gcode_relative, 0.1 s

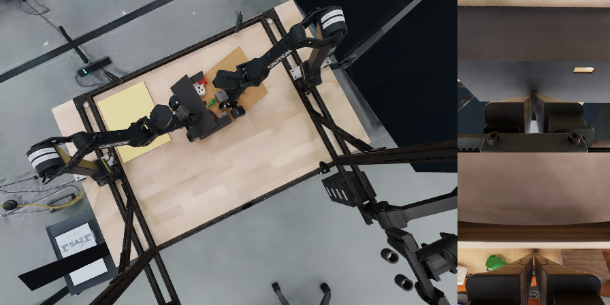R 67 -83 14, -4 57 -82, -100 -8 0, 0. L 58 18 84, 7 -87 -49, 100 9 -1, 0. Camera -201 4 871, 8 -3 -100, -43 -90 -1

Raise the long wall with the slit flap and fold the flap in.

T2 G91 G1 X-0.4 Y-0.4 Z-1.9
